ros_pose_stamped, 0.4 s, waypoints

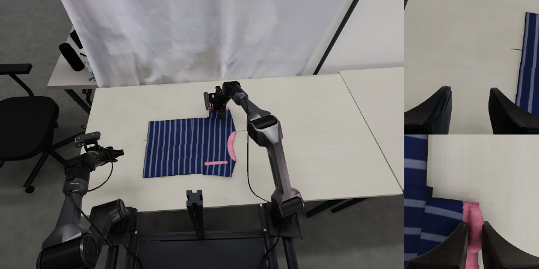R 522 -94 34, 27 26 -93, 95 6 30, 12. L 219 352 173, 57 9 -82, 15 -99 0, 37. Camera -175 -18 939, 51 0 -86, -4 -100 -2
right_pose: {position: {x: 0.5215, y: -0.0938, z: 0.0344}, orientation: {x: 0.660, y: 0.727, z: 0.191, w: 0.015}}
right_gripper: {position: 0.0117}
left_pose: {position: {x: 0.2188, y: 0.3518, z: 0.1728}, orientation: {x: -0.951, y: -0.074, z: -0.301, w: 0.022}}
left_gripper: {position: 0.0369}

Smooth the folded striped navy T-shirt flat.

right_pose: {position: {x: 0.4718, y: -0.0932, z: 0.1377}, orientation: {x: 0.662, y: 0.718, z: 0.205, w: 0.066}}
right_gripper: {position: 0.0000}
left_gripper: {position: 0.0382}
